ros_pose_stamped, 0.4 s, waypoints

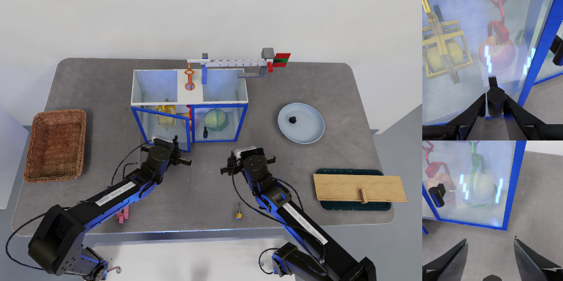R 339 -165 183, 81 16 -56, 19 -98 0, 47. L 395 57 139, 80 -29 -52, -34 -94 0, 17. Camera 7 -18 1002, 42 -6 -91, -3 -100 5
right_pose: {position: {x: 0.3386, y: -0.1649, z: 0.1834}, orientation: {x: -0.880, y: -0.084, z: -0.465, w: 0.046}}
right_gripper: {position: 0.0472}
left_pose: {position: {x: 0.3945, y: 0.0569, z: 0.1391}, orientation: {x: 0.859, y: -0.151, z: 0.481, w: 0.085}}
left_gripper: {position: 0.0167}

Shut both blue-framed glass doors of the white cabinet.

right_pose: {position: {x: 0.2972, y: -0.1955, z: 0.1986}, orientation: {x: -0.880, y: -0.132, z: -0.453, w: 0.064}}
right_gripper: {position: 0.0414}
left_pose: {position: {x: 0.4190, y: 0.0472, z: 0.1381}, orientation: {x: 0.868, y: -0.086, z: 0.487, w: 0.043}}
left_gripper: {position: 0.0095}
